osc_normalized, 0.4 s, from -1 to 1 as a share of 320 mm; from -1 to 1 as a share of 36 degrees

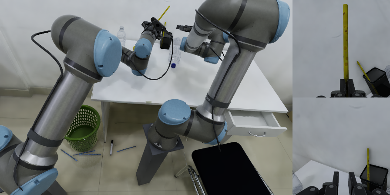R 562 -562 973, 85 41 -32, 34 -91 -26, 17. L 554 -393 988, 85 -51 -10, -50 -75 -44, 6. Camera -332 0 1478, 58 -29 -76, -28 -95 15

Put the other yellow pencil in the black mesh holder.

[-0.041, 0.024, 0.033, 0.051, 0.005, 0.018, 0.60, 0.000, 0.000, -0.001, 0.000, 0.000, 0.000, 1.00]
